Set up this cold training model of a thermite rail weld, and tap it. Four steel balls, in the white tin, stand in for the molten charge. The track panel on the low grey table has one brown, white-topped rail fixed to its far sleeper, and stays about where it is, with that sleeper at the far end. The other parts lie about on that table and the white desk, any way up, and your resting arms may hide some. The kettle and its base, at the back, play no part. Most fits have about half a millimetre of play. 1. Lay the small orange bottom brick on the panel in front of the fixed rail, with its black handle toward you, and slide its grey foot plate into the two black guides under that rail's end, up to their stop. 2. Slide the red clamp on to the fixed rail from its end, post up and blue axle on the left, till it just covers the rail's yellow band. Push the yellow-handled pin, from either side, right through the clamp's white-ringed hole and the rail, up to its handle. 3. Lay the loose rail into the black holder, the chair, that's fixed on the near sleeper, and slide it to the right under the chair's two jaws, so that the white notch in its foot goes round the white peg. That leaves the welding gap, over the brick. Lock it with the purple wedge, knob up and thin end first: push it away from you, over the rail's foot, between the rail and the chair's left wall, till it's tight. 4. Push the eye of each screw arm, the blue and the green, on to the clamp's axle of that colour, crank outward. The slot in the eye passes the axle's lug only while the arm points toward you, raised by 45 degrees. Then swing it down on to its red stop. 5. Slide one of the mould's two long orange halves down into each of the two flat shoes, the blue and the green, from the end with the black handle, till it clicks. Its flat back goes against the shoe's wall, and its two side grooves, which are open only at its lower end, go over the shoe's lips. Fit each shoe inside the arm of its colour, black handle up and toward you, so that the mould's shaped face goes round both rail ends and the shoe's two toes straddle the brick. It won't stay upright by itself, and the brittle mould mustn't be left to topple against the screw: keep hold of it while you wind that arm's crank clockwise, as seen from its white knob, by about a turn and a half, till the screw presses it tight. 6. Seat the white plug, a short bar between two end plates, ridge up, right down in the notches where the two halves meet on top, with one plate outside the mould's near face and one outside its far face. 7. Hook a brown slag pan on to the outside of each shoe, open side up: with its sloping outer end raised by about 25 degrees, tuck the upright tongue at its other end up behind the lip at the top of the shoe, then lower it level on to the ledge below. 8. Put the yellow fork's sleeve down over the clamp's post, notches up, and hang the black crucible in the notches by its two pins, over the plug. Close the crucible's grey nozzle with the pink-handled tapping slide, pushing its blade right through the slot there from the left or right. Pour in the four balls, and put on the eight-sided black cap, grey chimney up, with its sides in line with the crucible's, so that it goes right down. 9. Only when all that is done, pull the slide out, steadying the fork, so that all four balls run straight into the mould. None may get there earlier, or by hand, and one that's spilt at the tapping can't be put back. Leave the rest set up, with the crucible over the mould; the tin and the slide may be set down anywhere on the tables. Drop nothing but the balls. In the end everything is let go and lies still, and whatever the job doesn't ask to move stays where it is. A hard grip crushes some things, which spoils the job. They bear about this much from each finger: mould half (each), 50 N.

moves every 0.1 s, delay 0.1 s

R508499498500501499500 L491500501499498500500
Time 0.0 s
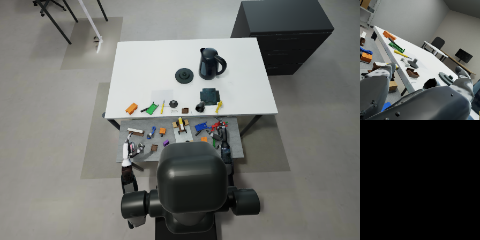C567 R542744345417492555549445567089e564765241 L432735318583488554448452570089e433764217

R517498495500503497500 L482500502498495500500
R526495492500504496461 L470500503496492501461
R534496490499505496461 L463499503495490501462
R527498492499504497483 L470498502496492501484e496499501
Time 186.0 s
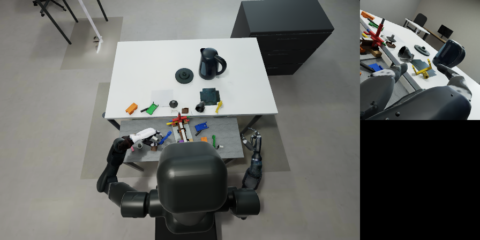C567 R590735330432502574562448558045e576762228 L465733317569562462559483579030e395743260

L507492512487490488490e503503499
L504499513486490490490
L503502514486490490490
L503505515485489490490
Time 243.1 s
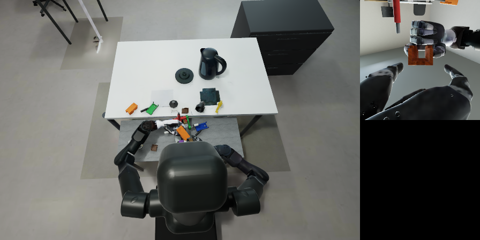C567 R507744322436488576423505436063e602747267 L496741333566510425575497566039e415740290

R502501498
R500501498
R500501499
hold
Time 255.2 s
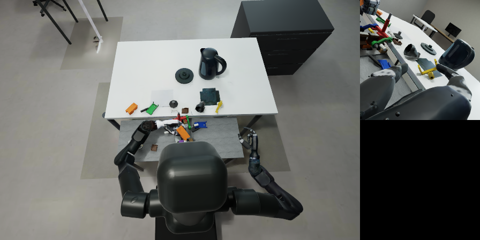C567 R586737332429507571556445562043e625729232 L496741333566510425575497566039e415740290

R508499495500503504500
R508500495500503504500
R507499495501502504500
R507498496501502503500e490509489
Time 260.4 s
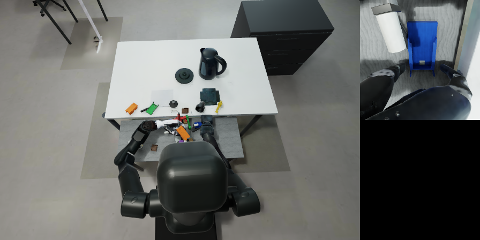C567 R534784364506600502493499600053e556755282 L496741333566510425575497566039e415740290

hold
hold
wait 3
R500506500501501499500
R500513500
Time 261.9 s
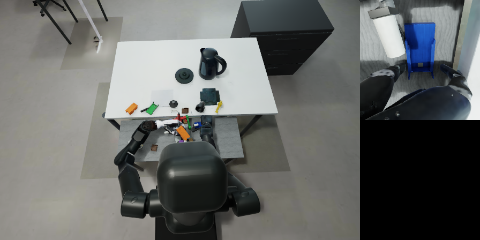C567 R534786365506600506494494600045e549757278 L496741333566510425575497566039e415740290

R497516499496501502465
R495504498499500501486
R498501499
hold
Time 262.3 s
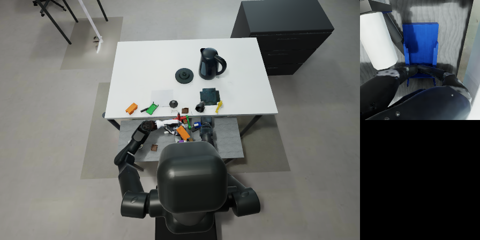C567 R534791365506600502494498600000e545756277 L496741333566510425575497566039e415740290

R504497499e494500498
R508495498499501499500e496500498
R508491496
R508488496
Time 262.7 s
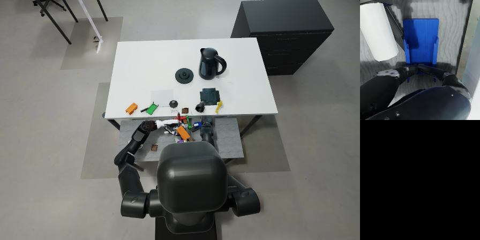C567 R536790364507600502494499600000e544756277 L496741333566510425575497566039e415740290

R506491499
R505497499
R504500499
R503501499
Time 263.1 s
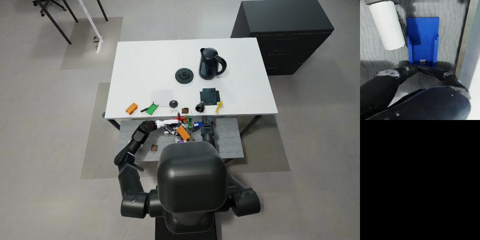C567 R536787364506600502494498600000e544756277 L496741333566510425575497566039e415740290

R503501499
R503500499
R502500499
R501500500
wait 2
R501500500500500500540
R500500500500500500540
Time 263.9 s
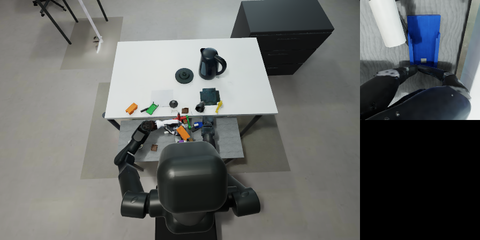C567 R537787364506600502494499600006e544756277 L496741333566510425575497566039e415740290

R500500500500500500540
R500500500500500500525
R500500500500500500515
R500500500500500500506
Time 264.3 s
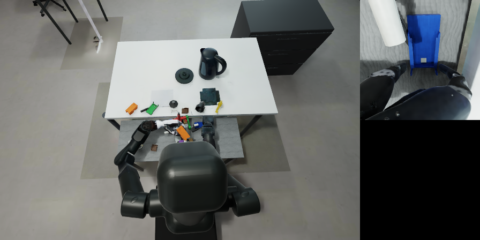C567 R537787364507600502494499600050e545756277 L496741333566510425575497566039e415740290

hold
hold
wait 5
R495499501502499503514
R491498501504499506514
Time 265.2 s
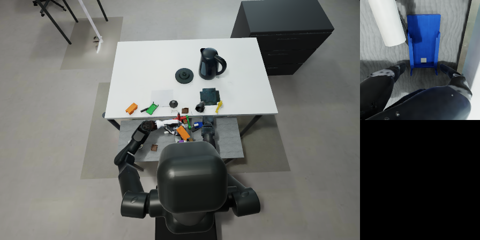C567 R537787364506600502494498600055e545756277 L496741333566510425575497566039e415740290

R489498500504500508509
R490498500504500508500
R492502500502500505500
R496507499
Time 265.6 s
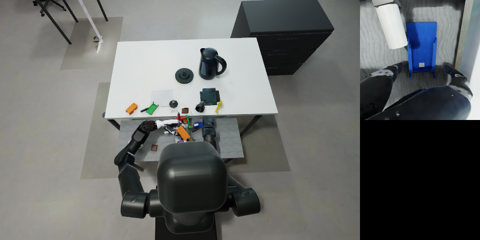C567 R535786364498600506494493600063e544757275 L496741333566510425575497566039e415740290

R496506499
R496508499
R496511500
R496511499
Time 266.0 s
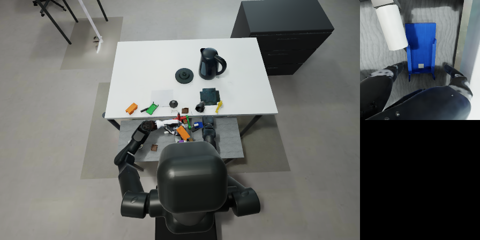C567 R535787364497600509495491599063e544758274 L496741333566510425575497566039e415740290

R496515498
R496517498497500501500
R496516498497500501500
R496516498496499501500
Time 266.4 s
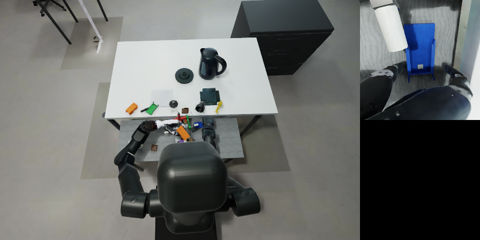C567 R534787364497599511496489599063e544758273 L496741333566510425575497566039e415740290

R496515498496499501500
R496515498496499501500
R496515498495499501500
R496515498495499501500
R496515498496499501500
R495515498496499501500
R495515498495499501500
R496515498496499501500
R496515498496499500500
R496515498495499501500
R496515498495499501500
R495512497497499501495
R494508497499498502495
R495505496500498502500
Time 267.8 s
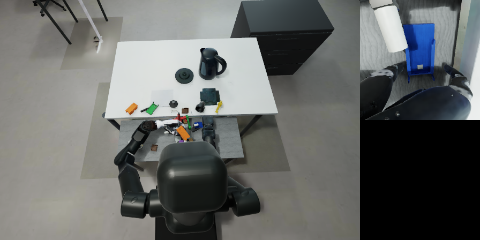C567 R534787364497599511496489599063e543758273 L496741333566510425575497566039e415740290

R495501496500499503500
R497496497502500503500
R498491499504500502500
R497494499
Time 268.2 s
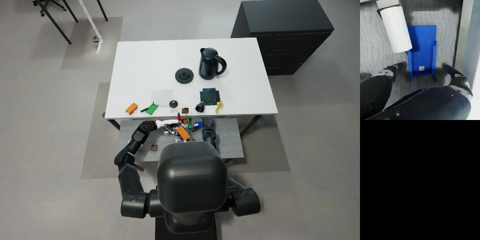C567 R534787364494599512495487599063e544758272 L496741333566510425575497566039e415740290

R497498499
R497504499
R496507500
R497507499499500501500
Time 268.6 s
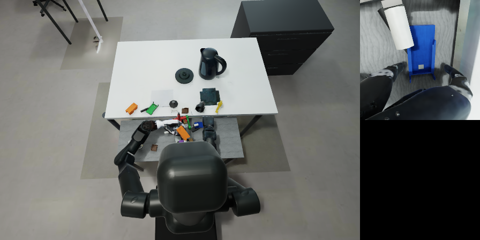C567 R534786364494599515496485599063e544759271 L496741333566510425575497566039e415740290

R497508498
R498507500
R498506500
R498507499
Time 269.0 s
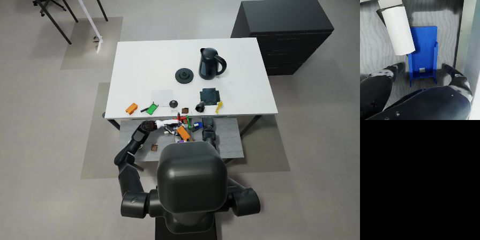C567 R534789363494599514495486599063e544759270 L496741333566510425575497566039e415740290

R498507499
R498505499
R498503500
hold
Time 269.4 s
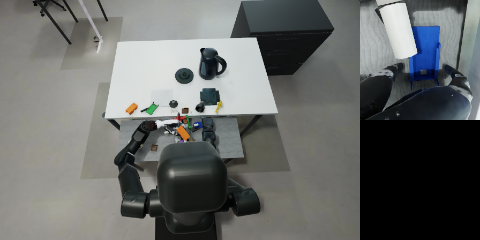C567 R534791363494599514495486599063e544759270 L496741333566510425575497566039e415740290

hold
hold
hold
hold
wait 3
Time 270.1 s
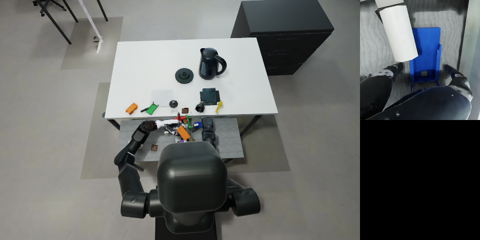C567 R533791363493599513495486599063e543759270 L496741333566510425575497566039e415740290

R501500501
R501500502
R502502500500500500460
R502503499500500500460
R502503499500500499461
R501501500500500499461
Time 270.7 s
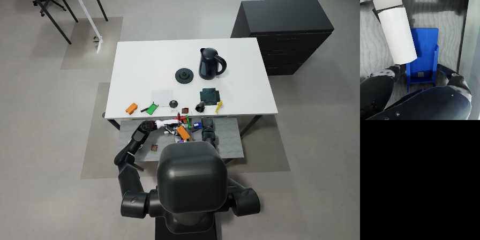C567 R533791363493599514495486599045e543759270 L496741333566510425575497566039e415740290

R502500499500500500461
hold
R504498497
R505495494499500499490
R506491492
